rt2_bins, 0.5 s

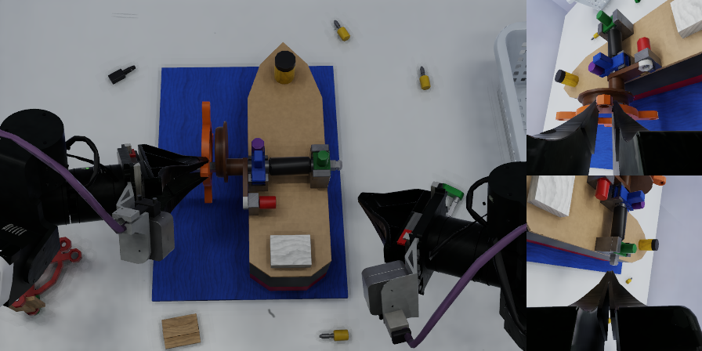R 255 -114 149, 33 85 -40, 54 18 82, 0. L 292 76 148, 21 -95 -21, -72 -1 -69, 14. Camera 4 4 860, 37 0 -93, 2 -100 1

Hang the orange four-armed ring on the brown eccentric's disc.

0 128 128 128 128 128 128 255 130 119 128 126 128 128 255
